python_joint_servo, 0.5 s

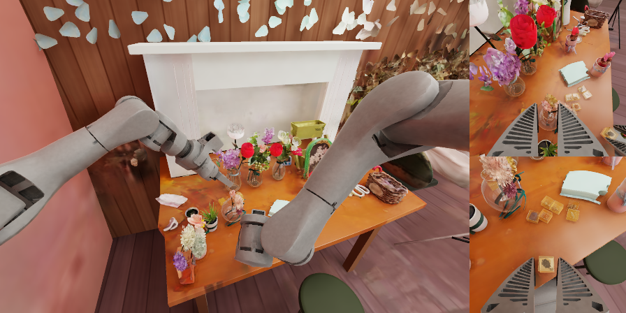R joints 50 -10 -139 -131 162 52 -56, 416 -44 55, 43 -8 -90, -19 -98 0, 42. L joints -7 48 50 -107 -63 72 -11, 606 53 216, 37 -47 -80, -79 -61 0, 37. Base. Camera 50 24 681, 84 0 -54, 0 -100 0
right.servo_j([0.873, -0.180, -2.429, -2.286, 2.830, 0.911, -0.974])
right.gripper.move(0.042)
left.servo_j([-0.116, 0.834, 0.870, -1.869, -1.092, 1.249, -0.196])
left.gripper.move(0.037)
base.move(0.000, 0.000, 0.000)

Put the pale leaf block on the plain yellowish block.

right.servo_j([0.906, -0.189, -2.404, -2.354, 2.838, 0.940, -1.002])
right.gripper.move(0.044)
left.gripper.move(0.038)
